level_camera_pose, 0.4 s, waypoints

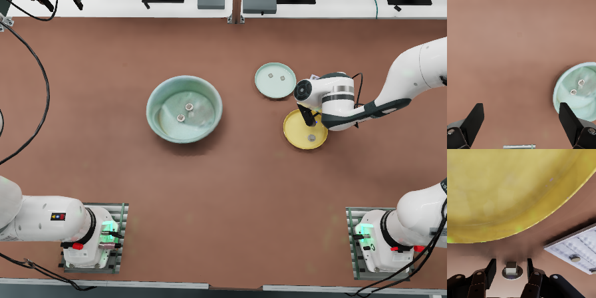R 475 1022 537, 63 75 19, -30 1 95, 49. L -480 621 671, 5 100 3, 100 -5 0, 89. Camera 1038, -1 94 33, 100 1 0
R619756384563575519470501595049 L380655418505600503600495500089

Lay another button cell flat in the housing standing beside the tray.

R621752385564574520470500595049
